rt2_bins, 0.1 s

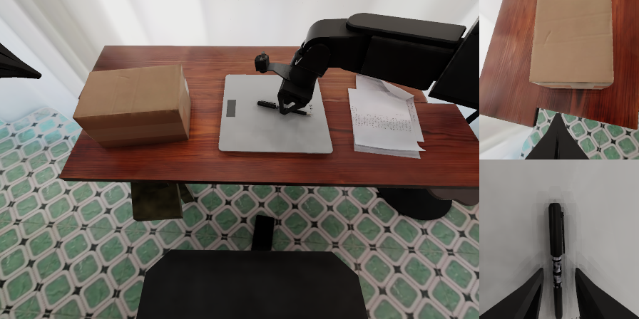R 608 -83 34, 6 20 -98, 95 -30 0, 33. L 556 422 170, 31 -54 -78, -95 -16 -27, 0. Base. Camera 220 22 432, 50 2 -87, 1 -100 -1

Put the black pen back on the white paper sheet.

0 128 128 128 128 128 128 177 128 128 128 128 128 128 255 128 128 128
